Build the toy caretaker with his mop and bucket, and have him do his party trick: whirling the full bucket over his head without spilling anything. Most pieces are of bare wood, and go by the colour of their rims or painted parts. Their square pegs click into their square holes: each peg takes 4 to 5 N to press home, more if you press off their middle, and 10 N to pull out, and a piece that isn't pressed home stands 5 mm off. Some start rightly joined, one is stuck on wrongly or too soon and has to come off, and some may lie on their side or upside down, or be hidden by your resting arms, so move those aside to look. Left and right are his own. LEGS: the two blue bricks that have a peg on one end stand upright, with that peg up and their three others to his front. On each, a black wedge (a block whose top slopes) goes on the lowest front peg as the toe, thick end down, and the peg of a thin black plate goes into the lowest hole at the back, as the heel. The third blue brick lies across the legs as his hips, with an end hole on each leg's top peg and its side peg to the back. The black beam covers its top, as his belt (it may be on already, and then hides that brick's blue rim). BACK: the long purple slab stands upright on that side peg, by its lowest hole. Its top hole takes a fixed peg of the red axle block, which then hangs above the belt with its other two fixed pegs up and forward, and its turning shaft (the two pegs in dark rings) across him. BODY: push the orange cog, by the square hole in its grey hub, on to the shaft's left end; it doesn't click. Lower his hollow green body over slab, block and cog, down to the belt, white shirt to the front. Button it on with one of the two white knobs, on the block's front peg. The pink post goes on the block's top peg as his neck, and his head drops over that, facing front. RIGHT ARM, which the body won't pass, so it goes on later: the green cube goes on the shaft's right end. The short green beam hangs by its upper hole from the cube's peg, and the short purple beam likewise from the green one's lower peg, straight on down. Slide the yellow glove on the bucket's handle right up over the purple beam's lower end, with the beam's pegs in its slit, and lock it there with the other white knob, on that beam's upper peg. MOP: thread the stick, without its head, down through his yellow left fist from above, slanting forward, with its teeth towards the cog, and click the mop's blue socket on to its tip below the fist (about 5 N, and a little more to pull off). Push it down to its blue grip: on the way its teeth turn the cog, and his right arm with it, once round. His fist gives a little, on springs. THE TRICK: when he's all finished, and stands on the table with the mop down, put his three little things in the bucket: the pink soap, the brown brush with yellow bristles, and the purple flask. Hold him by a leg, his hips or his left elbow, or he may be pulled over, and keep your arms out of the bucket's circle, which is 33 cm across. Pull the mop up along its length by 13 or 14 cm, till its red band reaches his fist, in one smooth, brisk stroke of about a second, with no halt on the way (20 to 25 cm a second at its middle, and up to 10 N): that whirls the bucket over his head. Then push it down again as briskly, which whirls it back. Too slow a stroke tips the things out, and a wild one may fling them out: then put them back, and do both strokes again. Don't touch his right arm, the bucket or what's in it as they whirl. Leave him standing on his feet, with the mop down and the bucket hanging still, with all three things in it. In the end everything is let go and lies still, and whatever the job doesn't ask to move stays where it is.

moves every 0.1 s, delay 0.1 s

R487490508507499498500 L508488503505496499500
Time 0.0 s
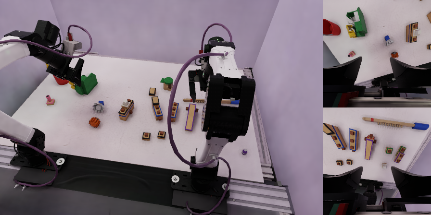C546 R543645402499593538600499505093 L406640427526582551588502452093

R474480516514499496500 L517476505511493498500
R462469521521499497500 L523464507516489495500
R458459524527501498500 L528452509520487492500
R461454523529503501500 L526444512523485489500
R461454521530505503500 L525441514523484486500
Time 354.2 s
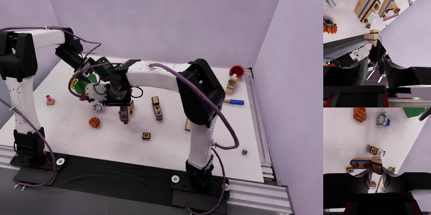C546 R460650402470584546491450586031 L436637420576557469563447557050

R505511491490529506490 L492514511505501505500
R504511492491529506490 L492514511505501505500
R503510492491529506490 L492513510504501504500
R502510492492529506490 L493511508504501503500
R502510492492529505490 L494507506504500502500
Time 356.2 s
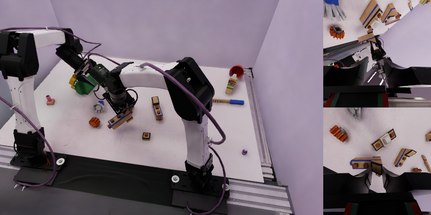C546 R461660398487587548577479560031 L434641423573561470566448554050

R502518496499502495490
R503515496499502495490
R503514496499502495490
R503513496499502495490
R503513496499502495490
R503513496499502495490
R503513496499501495490
R503513496499501495490
R503513496499501495490
R504514495499501494490
R504514495499501494490
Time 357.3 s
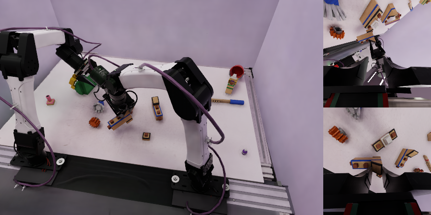C546 R461661398487587548578479559031 L434641423573561470566448554050

R504513495499501495490
R504511496499502496490
R503509497499502496490
R503508497499502496490
R503508497499501496490
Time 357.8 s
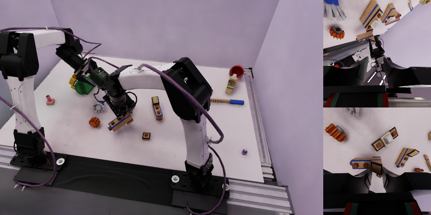C546 R461662398489587548578478559031 L434641423573561470566448554050

R502508497499501496490
R502507497499501496490
R502507497499501496490
R502507497499501497490
R502507497499501497490
R502507497499501497490
R502507497499501497490
R502507497499501497490
R502507497499501497490
R502506497499501497490
R502505497499501497490
R503503498
R503500498
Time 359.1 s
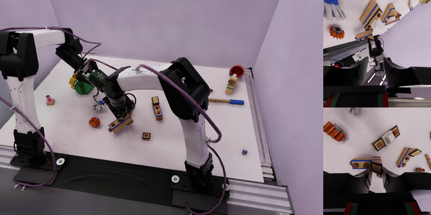C546 R461664397490588547578477558031 L434641423573561470566447554050

R503500498
R503500498
R503504499
R503508499500500499490
R503511499
R502513499
R501509500
R499507501
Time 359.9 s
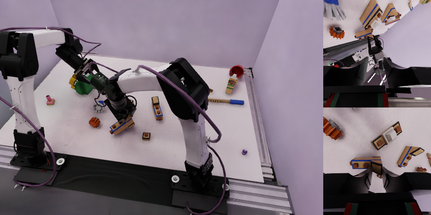C546 R462667397492588547578477558031 L434641423573561470566447554050

R499507501
R500507501
R500507501
R500506501
R500504501
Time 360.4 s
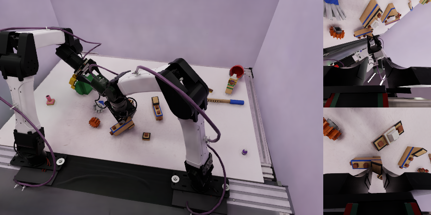C546 R462669397491588547578477558031 L434641423573561470566447554050

R500503500
R501502500
R501502500
R501502500
R501502500
R501502500
R501502500
R501502500
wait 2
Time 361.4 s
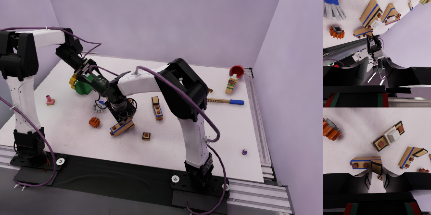C546 R462670397491588547578476558031 L434641423573561470566447554050

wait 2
R500502500
R500505500
R500505500
R500504500
R500504500
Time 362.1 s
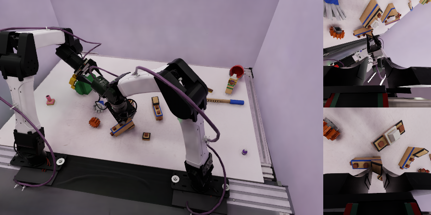C546 R462670397491587548578476558031 L434641423573561470566447554050

R500504500
R500504500
R500504500
R500503500
R500503500
R500503499500499500519
R500503499500499500519
R500503500500499500517
R500504497
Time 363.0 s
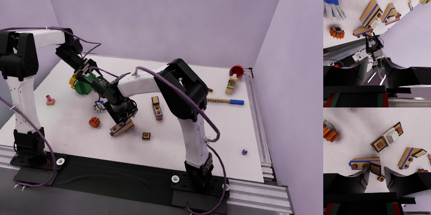C546 R462670398492586550578475557048 L434641423573561470566447554050

R500504496
R499504496
R499504496
R500494490
R501484485
R510476478494496501500
R519470473491493501500
R530477477486488503500
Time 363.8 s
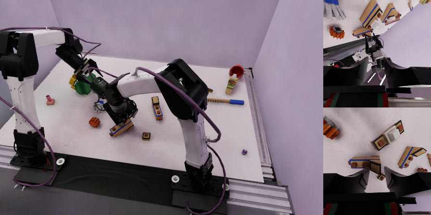C546 R463668395492588548577475559049 L434641423573561470566447554050

R537490482483483504500
R542505485481479505513
R540512485481476506513
R530509482483473511509
R521503484487471517500
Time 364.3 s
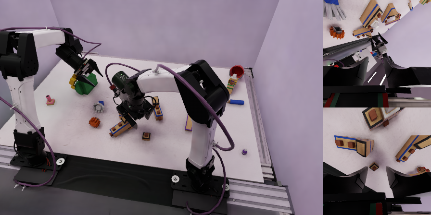C546 R480671390484595527567491573062 L434641423573561470566447554050

R514500486491471521500
R511499486494471523500
R506498487497472525500
R503497487500472527500
R500496490503474529500
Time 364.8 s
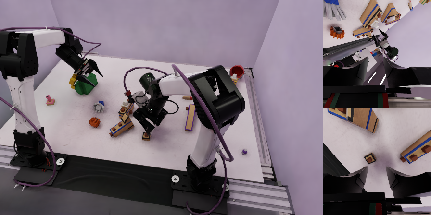C546 R490675386461592510548511587062 L434641423573561470566447554050

R497495491506475530500
R492491494506480524500
R490489496509481525500
R489487497510482525500
R492488497509485523500
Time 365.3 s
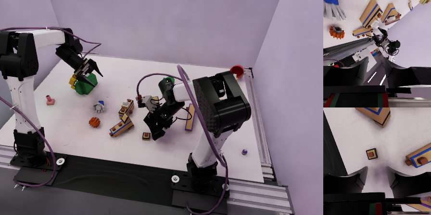C546 R492678384440580505529516594062 L434641423573561470566447554050

R493487497511486524500
R492486498514485526500
R494485497517485528500
R494482497519486529500
R491480499516488524500
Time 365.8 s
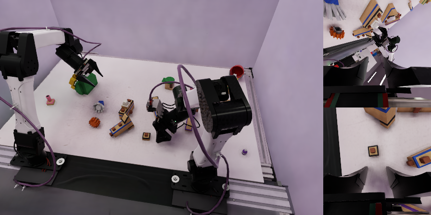C546 R495680383425566506517510598062 L434641423573561470566447554050

R488478500512490519500
R487478501508492514500
R489481499505494511500
R491483498503496510500
R492484498502496509500
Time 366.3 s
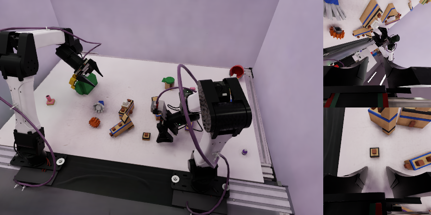C546 R494679383419558507511503599062 L434641423573561470566447554050

R492484498502497509500
R493485497501497508500
R493485497501497508500
R493485497501497508500
R493485497501497508500
R493485496501497508500
R493485496501497508500
R493485496501497508500
R493485496501497508500
R493486496501497508500
R494487496500497508500
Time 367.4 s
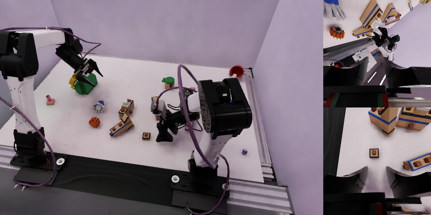C546 R493677384418556508509500600062 L434641423573561470566447554050

R495490496499498506500
R496493495498498505500
R496494496498498504500
R496494496498498504500
R496494496498499504500
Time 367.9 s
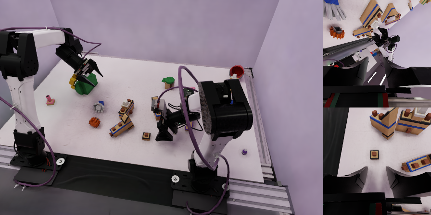C546 R493677383417555507508499600062 L434641423573561470566447554050

R496494497498499504500
R496494497498499504500
R496494497498499504500
R486496496499500506500
R478498495500500507500
R474500495501501507500
R478498498502501506500
R482497505502502505500
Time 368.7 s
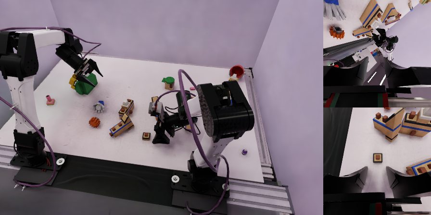C546 R489678381415552507508500600062 L434641423573561470566448554050

R485498508502502503500
R486500507
R487504504
R490507504
R491508503
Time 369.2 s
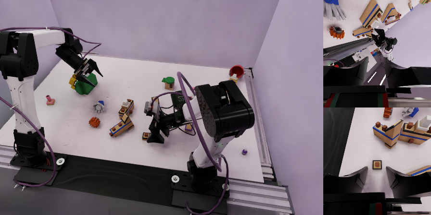C546 R483677382413548508508498600062 L434641423573561470566448554050

R491508504
R493507503
R495506503
R498505503
R499504502
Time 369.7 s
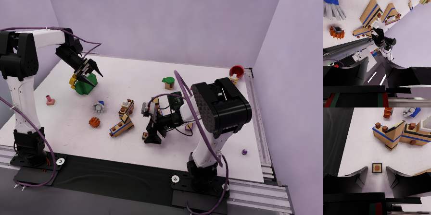C546 R481679383413548508508498600062 L434641423573561470566448554050

R499504501
R499504501
R499504501
R499504500
R499504500
R499504501
R499504501
R500504500
R499504500
R499504500
R499504500
R500504500
R500504500
R500504500
R500504500
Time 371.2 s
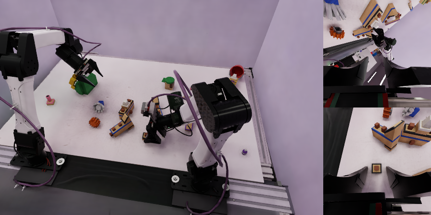C546 R481679383413549509509498600062 L434641423573561470566448554050

R500504500
R500504500
R500504500
R499503500
R499503500
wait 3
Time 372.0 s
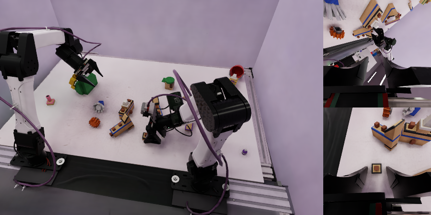C546 R481679383413549509509498600062 L434641423573561470566448554050

R500502500499501500460
R500501500499501500460
R500501500500500500469
R500500501500500500490
R500500501500500500490
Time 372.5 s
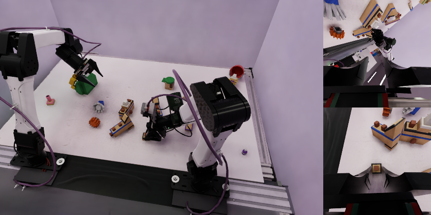C546 R481680383413549509510499600030 L434641423573561470566448554050

R500500501500500500490
L500504499507504499512
L501508497513508498512
L502513496520512497509
L503514495525515496500
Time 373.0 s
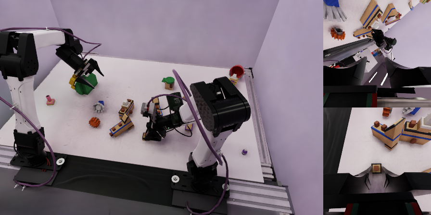C546 R481680383413549509510499600030 L434642422573562471566445551061

L503514496528517496500
L505514497530518496500
L505515498530518496500
L504516499531518496500
L504515501531518496500
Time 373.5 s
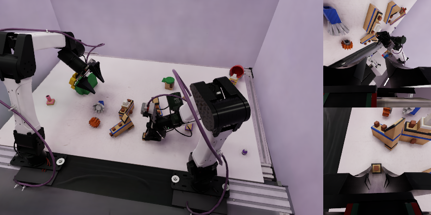C546 R481680383413549509510499600030 L434647420571566476570432522061

L505515503531519496500
L505514505531519496500
L506515505531519496500
L505514506531519496500
L506513507531518496500
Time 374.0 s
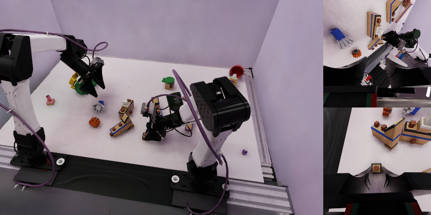C546 R481680383413549509510499600030 L435652419570569482568428488061

L506512509532518496500
L507512509532518496500
L507511510532518497500
L508510512532519497500
L508509513532519497500
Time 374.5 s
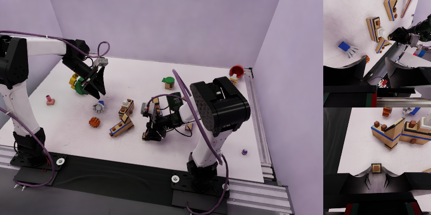C546 R481680383413549509510499600030 L437656420569571489561434456061

L508508514532518497500
L509507514532518497500
L509506515533518497500
L510504516533518497500
L511504516533518497500
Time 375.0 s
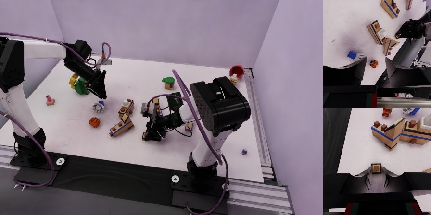C546 R481680383413549509510499600030 L438659421570571497548450428061

L511502517533518497500
L512501517533518497500
L513499518533517497500
L513498518533517497500
L514497518533517497500
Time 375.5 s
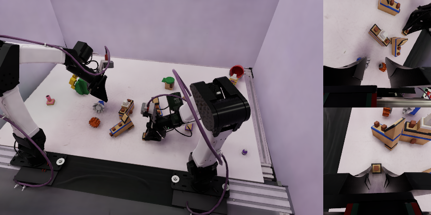C546 R481680383413549509510499600030 L440661423571570503534470411061

L514495518534517497500
L515494518534516497500
L515492517534516497500
L516490517534516497500
L517489517534515497500
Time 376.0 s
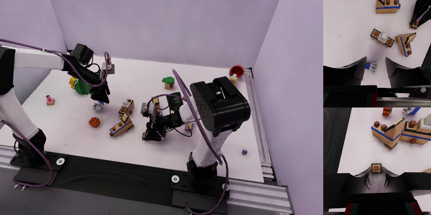C546 R481680383413549509510499600030 L444661425574566511514501401061

L517488517535515498500
L517486516535515498500
L517484515535514497500
L517482515535514497500
L517481513535513497500
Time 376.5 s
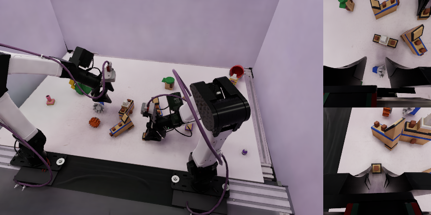C546 R481680383413549509510499600030 L447660425577561518498531405061

L518479513535513497500
L518478511535513497500
L518476511535512496500
L517475509536512496500
L517473508536511496500
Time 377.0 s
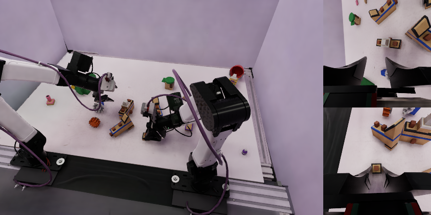C546 R481680383413549509510499600030 L451657425581554524485559420061

L517471506536511496500
L517468505537510496500
L515467503537510495500
L514466502537509495500
L513465501536508495500
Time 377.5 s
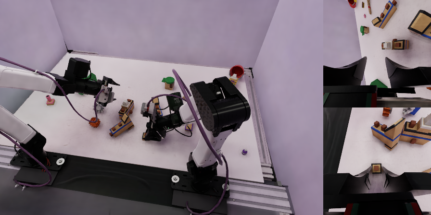C546 R481680383413549509510499600030 L454653422585544529476581447061

L513463499536508494500
L512462497537507494500
L510461495537507494500
R500488501 L509460493537506494500
R500478502 L508459493536505493500
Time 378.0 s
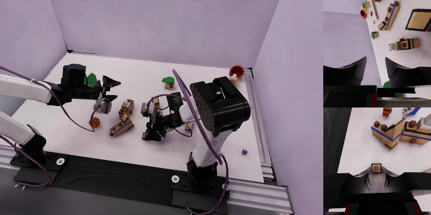C546 R481680383413549509510499600030 L456647419588534532473593476061

R500476502 L506464496529503493500
R499471504500501500490 L505467497525502493500
R499473503498502500490 L504469498522501494500
R500476502496503500490 L503471496520501494500
R500477501496503500490 L503474496518501494500
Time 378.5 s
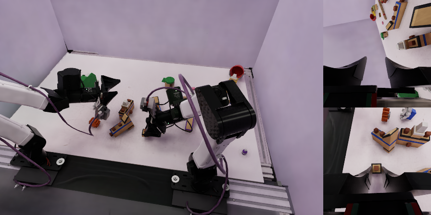C546 R481673384414550508510501599030 L457641415591523534475597503061

R500480501496503500490 L502476497516500494500
R500481501496503500490 L502478498514500495500
R500484501498502500490 L503479498512500495500
R499484504494505500490 L503479500510500495500
R498484506491507500490 L503482500509499495500
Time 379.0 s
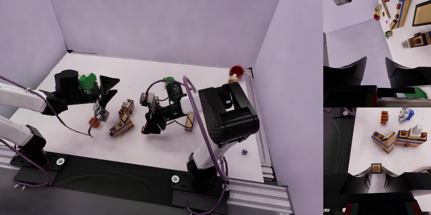C546 R481669383414551508513507599030 L457639414592519534476596512061

R497483508488509500490 L502485501507499495500
R497487506491507500490 L502485501507499495500
R499492503493505500490 L502486501506499496500
R499495500496502500490 L502486501506499496500
R499495501 L502486501506499496500
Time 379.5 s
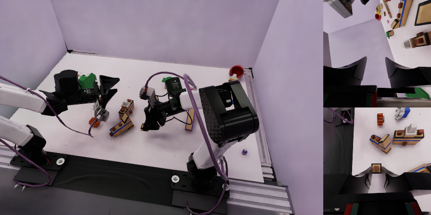C546 R480667385415552508520517597030 L457638414592518535476596513061

R499494502 L502486501506499496500
R498492503 L502486501506499496500
R498492504 L502487501506499496500
R498491504 L502486501506499496500
R498491504 L502487501505499496500
